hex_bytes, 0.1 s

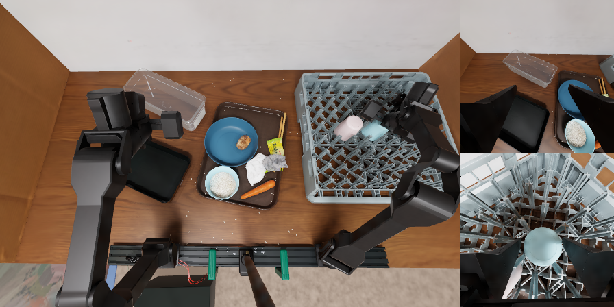R 537 702 374, 31 85 42, 81 0 -59, 71. L -215 491 285, 0 66 75, 100 -1 1, 86. Camera 798, -2 94 35, 100 2 0

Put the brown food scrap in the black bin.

8118047D780180A8012B0800800800800800800000
